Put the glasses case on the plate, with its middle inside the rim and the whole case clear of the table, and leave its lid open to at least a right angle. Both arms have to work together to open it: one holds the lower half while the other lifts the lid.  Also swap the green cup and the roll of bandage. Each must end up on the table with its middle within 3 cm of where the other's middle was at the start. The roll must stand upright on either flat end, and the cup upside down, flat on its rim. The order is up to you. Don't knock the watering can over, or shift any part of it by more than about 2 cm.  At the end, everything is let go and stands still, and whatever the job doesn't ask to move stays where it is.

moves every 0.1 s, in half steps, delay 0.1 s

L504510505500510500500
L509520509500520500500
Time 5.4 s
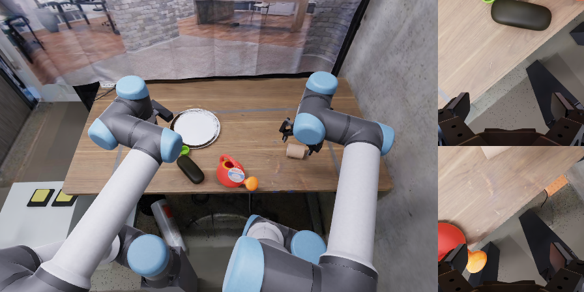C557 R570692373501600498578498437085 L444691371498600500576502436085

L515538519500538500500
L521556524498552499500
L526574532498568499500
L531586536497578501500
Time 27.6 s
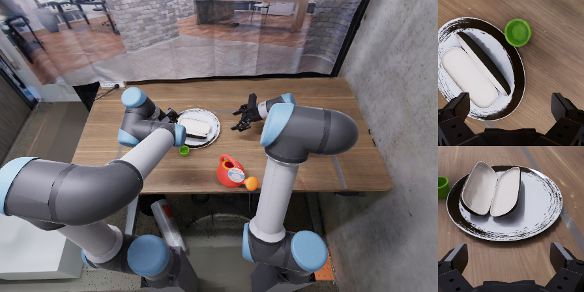C557 R519743445420559513516500599085 L446727421520595525418530452084

R720494404497504489500 L570562464466554539500
R720496404497504489500 L561554468469548534500
R720496404497504489500 L549542475475538527500
R718498403497504489500 L540534480480532521500
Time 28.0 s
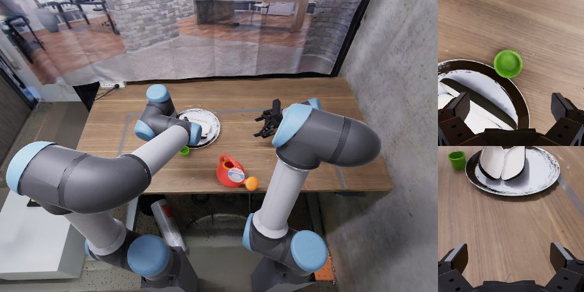C557 R545742434424563514518500598085 L455735416508599507405509470084

R718498403498504490500 L526522489488522514500
R718498403498504490500 L517514493493514510500
R710498406498504490500 L510508498495508504500
R701498410498504490500 L506504501
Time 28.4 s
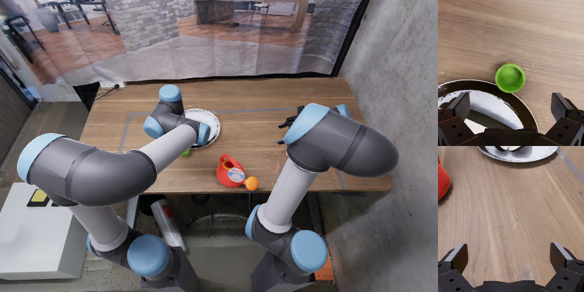C557 R572742424427567514519500598085 L459738414501600501402501479084

R680496421498504490500 L503502504
R660496429499504493500
R630496443499504493500
R604496455
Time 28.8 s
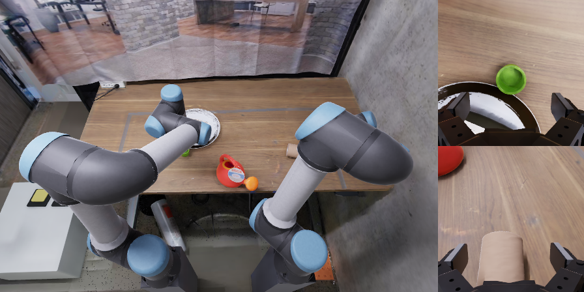C557 R594743414429569515520500598085 L460738414500600500402500480084

R572496469
R544496480
R526496489
R514498494
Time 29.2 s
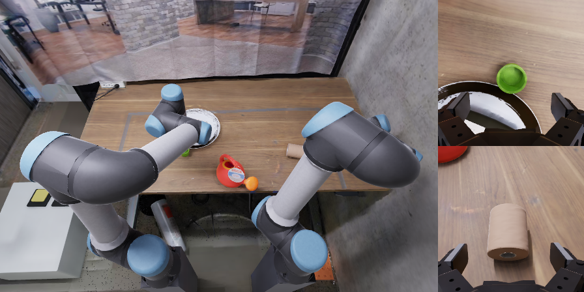C557 R603742410431571515521500598085 L460738414500600500402500481084

R509498496
R506498496
R504498497
hold
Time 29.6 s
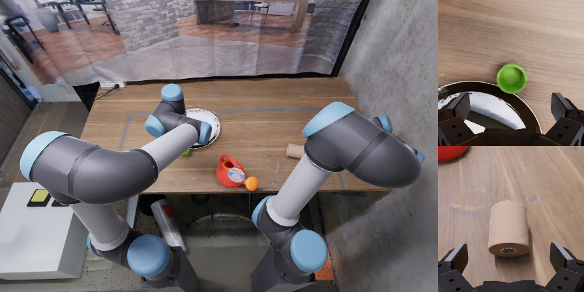C557 R605742409431571515521500598085 L460738414500600500402500481084

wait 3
R489510503 L498512499
R479520505 L499524497
R464538509 L499546497
R447554511 L499566497
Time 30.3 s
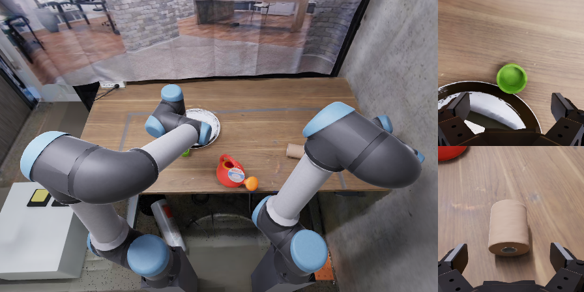C557 R605742409431571515522500598085 L460739414500600500402500481084

R437566513 L499578497
R430572514 L498586499
R433568513 L498582499
R438564511 L498574499
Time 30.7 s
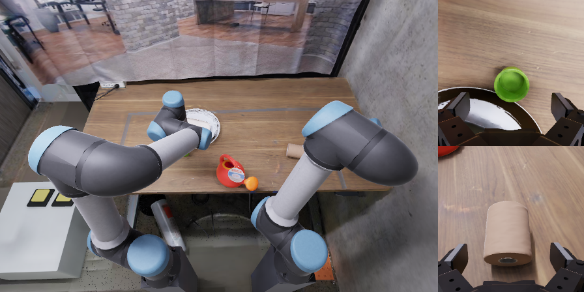C557 R599749411431571516522499598085 L460747414501600500402501481084

R448554509 L499562497
R456544507 L499552497
R467532503 L499536497
R477522502 L499524497
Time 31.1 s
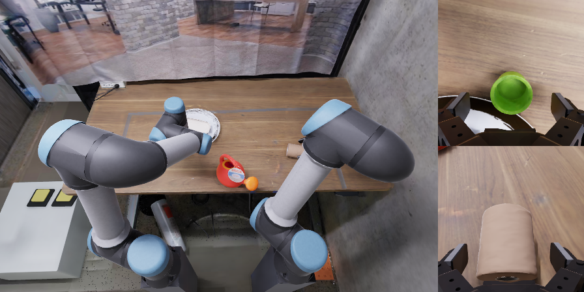C557 R593755412431571516522499598085 L460755414501600500402501481084

R482514500 L499516497
R487510498 L499510497
R489508499 L499508497
R490506497 L499506497
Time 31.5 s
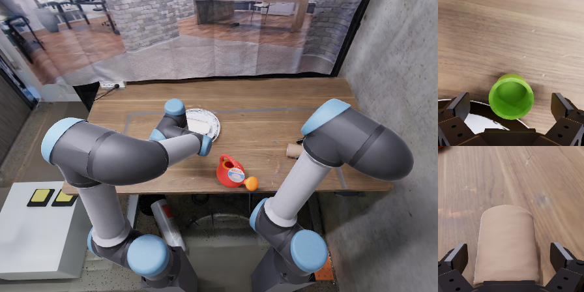C557 R592757413431571516522499598085 L460757414501600500402501481084

R492506498
R494504499
hold
hold
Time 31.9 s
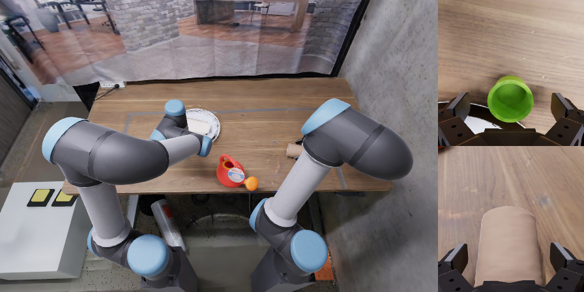C557 R590758412431571515522500598085 L459758414500600500402500481084

hold
hold
hold
R503498499500500500460 L499498502502500501460
R502500501500500500460 L499498502502500501460
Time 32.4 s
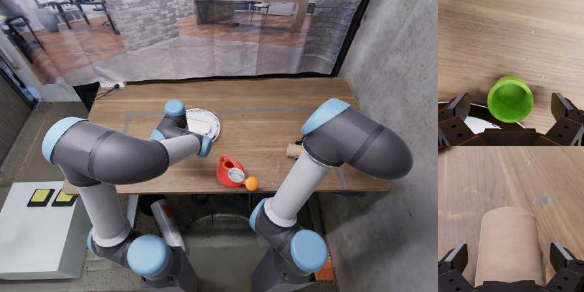C557 R590758412431571515522500598085 L459758414500600500402500481084

R502500501500500500460 L500498500500500500460
hold
R502500501500500500460 L502498501500500500460
R502500501500500500460 L502498501500500500460
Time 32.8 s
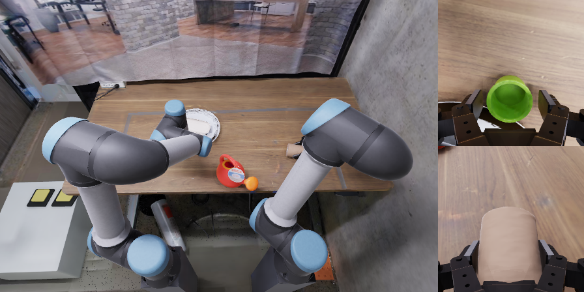C557 R590758412431571515522500598057 L459758414500600500402500481052

R502500501500500500460 L502498501500500500460
R502500501500500500460 L502498501500500500460
L502498501500500500460
L501498503500500500460
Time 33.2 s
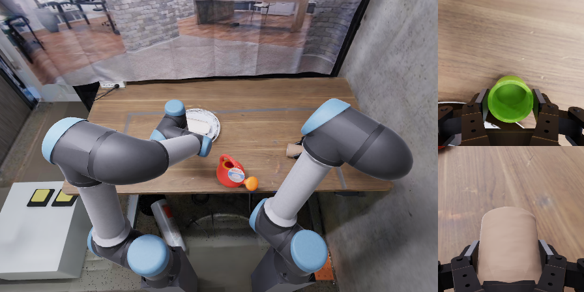C557 R590758412431571515522500598057 L459757414500600500402500480044

L501500503500500500460
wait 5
R501476498 L499478497
R498450499 L499452497
R489408499500500491490 L490410488503502499490
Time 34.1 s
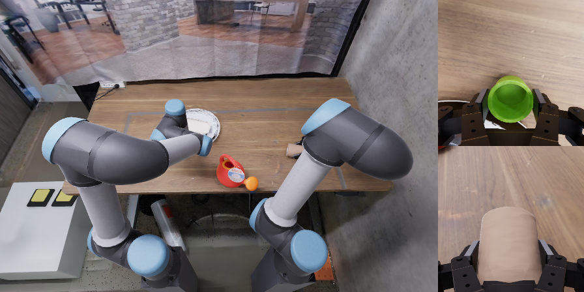C557 R590757412431570515522500598057 L459757414500600499402500480044

R480372499499498484490 L481374481508506497490
R451344499499496468490 L457344460513510496490
R424326499496494455490 L437328443518512496490
R388330499494494445490 L416324423521514495490
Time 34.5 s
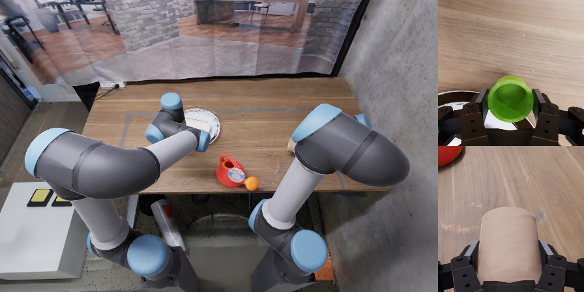C557 R588744412435575514521500598057 L458744412501600502402501483044

R360336498495494439490 L399328408522514493490
R334360496496494437490 L388334395522516493490
R313380496497492436490 L382338388523516494490
R298410495497492436490 L380342384523516494490
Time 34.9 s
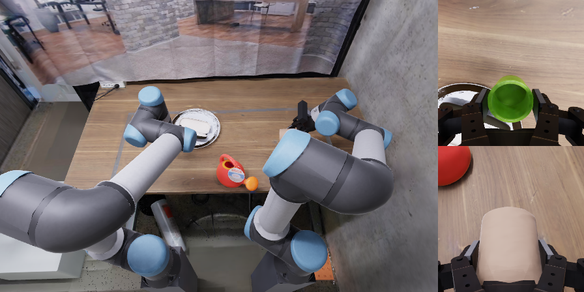C557 R573726412454588510517498598057 L447722403504599511401505489044

R287432494497492436490 L379344382523516494490
R280454495497492436490 L379346382523516494490
R277470496497492436490 L379346382523516494490
R275480497499492436490 L387352388522516493490
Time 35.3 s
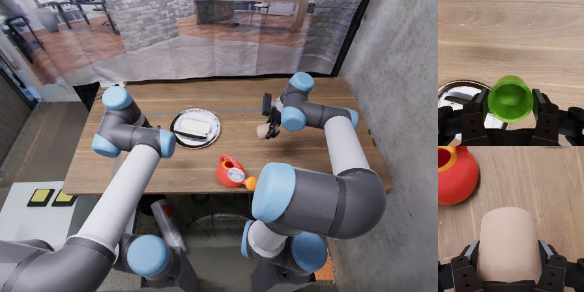C557 R548717412480598505513497599057 L432703389508598520400509497044

R273488496499492436490 L392358395521514495490
R271492495499492436490 L404372406519512494490
R269496494497492436490 L417386417518512496490
R269504494497492436490 L432408431513510496490
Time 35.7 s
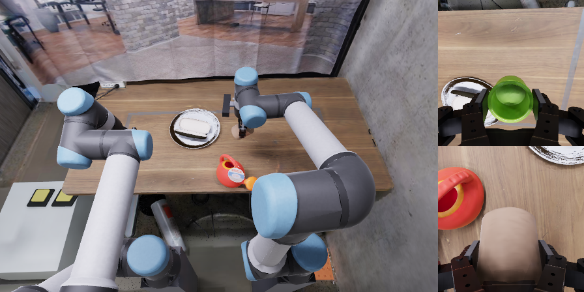C557 R522716412506600503509496600057 L419686377512595528401511504044

R270514492497492436490 L445426445511508497490
R275534492497492436490 L463450463508504497490
R279552492497490436490 L477468475
R291580492495490435490 L487482486
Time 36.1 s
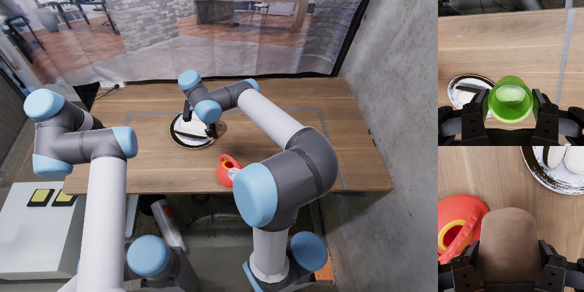C557 R495717411533595501505497600057 L412677370514594532401513508044

R302604491494490436490 L493490492
R329624491495492439490 L496494495
R352636491496492442490 L497496496
R387638492497494453490 L499498497
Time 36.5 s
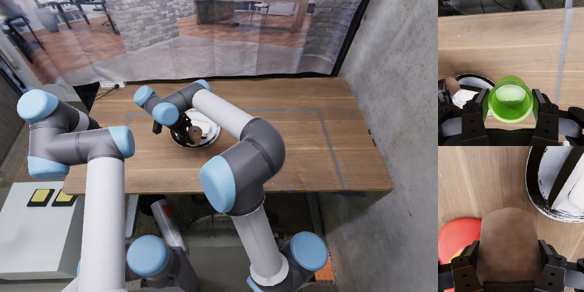C557 R472729411556583501501499600057 L411675369515593533401513508044

R417634491499494463490
R447616493498496477490
R470598493500496487490
R482568495499498493490
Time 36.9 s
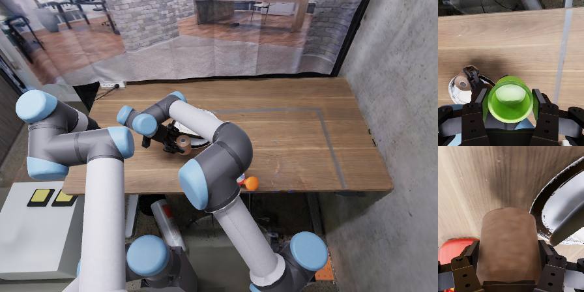C557 R461744411569572501498500600057 L411675369515593533401513508044

R489542495
R493522496
R495512497
R495506497
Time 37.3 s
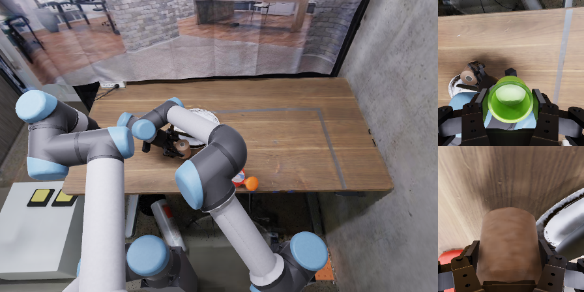C557 R460751411571570501498501600057 L411675369515593533401513508044

R495502497
R495502497
R496500498
hold
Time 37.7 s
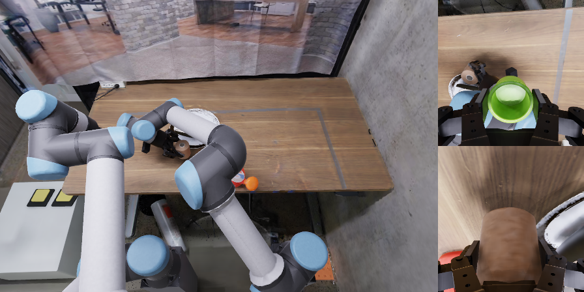C557 R459751410571570501498501600057 L411675369515593533401513508044

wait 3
R500510500
R500522500
R499530502
R502536501
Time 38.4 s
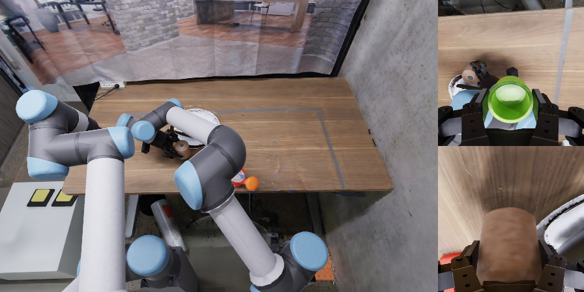C557 R459752410571571502497500600057 L411675369515593533401513508044

R502528501500500500528
R503520499500500500528
R503514499500500500528
R504508497498500499528
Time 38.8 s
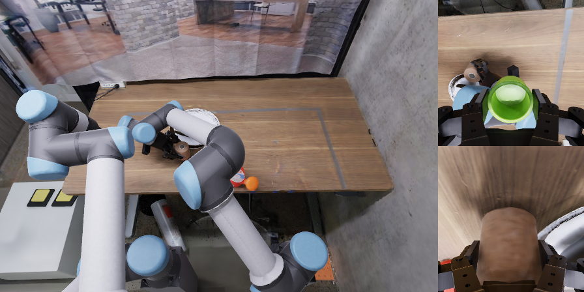C557 R459755411571571502497500600060 L411675369515593533401513508044

R504506497498500499522
R504506497498500499508
R486486497
R468468497
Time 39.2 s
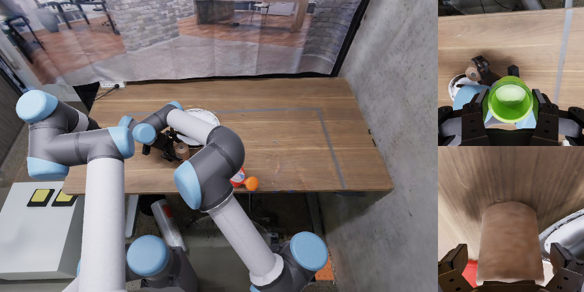C557 R459756411571571502497500600085 L411675369515593533401513508044

R437436497497502501500
R407408497496504503500
R422398498486512511500
R445396501475520519500
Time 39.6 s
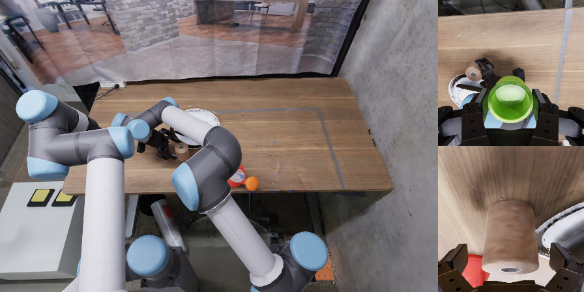C557 R453750410571571500498501600085 L411675369515593533401513508044

R498406504462530530500
R543414509450540540500
R579428513441546544500 L524506510505504498490
R602434516437550549500 L546512519511508497490
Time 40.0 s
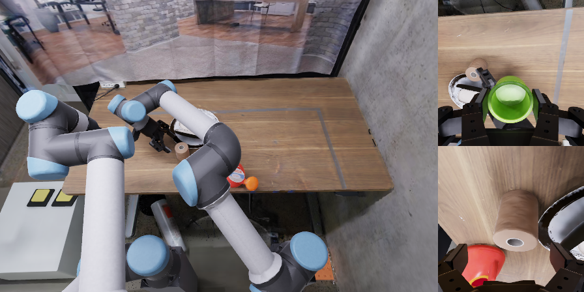C557 R450739410562576482508516598085 L411675369515593533401513508044

R613440517435552552500 L592524536521514495490
R621444519435554552500 L627534550529520492490
R623446518435554552500 L664544562537526490490
R625448519435554552500 L688550572542530488490
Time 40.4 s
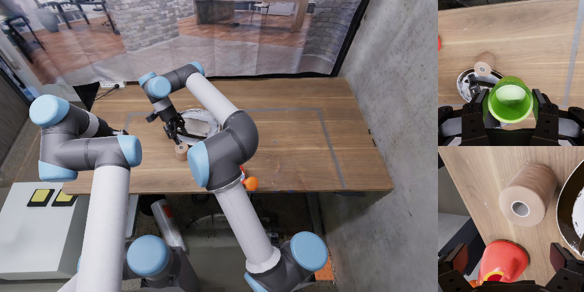C557 R462734412543578453521542588085 L418677372517591537402513512044

R625448519435554552500 L704554576546532485490
R627448520435554552500 L714556578548534484490
R627448520435554552500 L718558578548534484490
R627448520435554552500 L719558577548536484490
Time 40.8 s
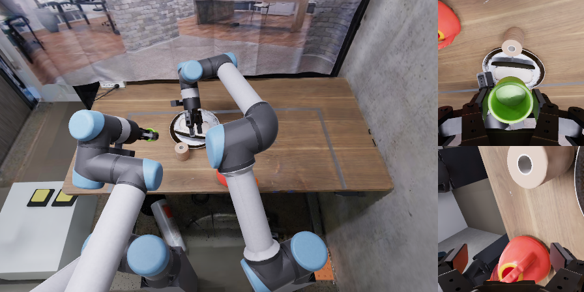C557 R477729414514566426527569567085 L440683381527582550405514527044

R629450521435554552500 L721558577548536484490
R629452521433556551500 L720558575548536484490
R628454523433556551500 L720558575548536484490
R629454524433556551500 L720560575548534484490
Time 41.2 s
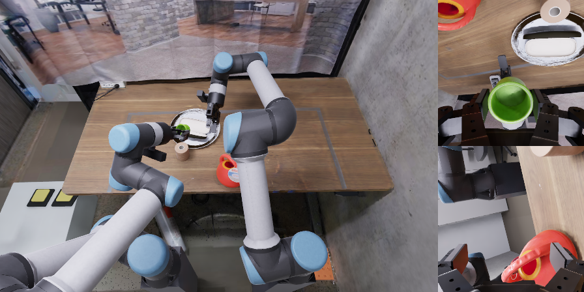C557 R494723416480539410520591535085 L470691393541567562412512546044

R629456526433554551500 L711558570546534485490
R630456526433554551500 L701556567545532487490
R626458526434552549500 L678550560539528489490
R621458526437550549500 L660546553537526490490
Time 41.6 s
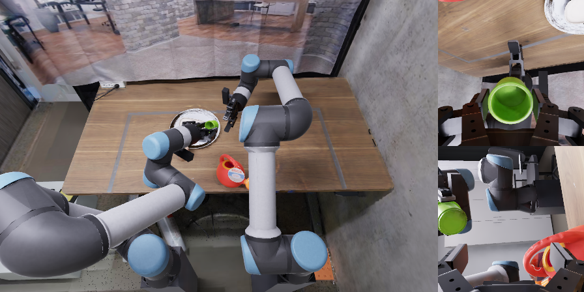C557 R509718419455506411504600505085 L496698402554551567420507560044

R607464524444546543500 L628536543530520490490
R596468522450540537500 L603528535524516492490
R579474518460532529500 L570518525516512495490
R564478515468526524500 L544510516511506497490
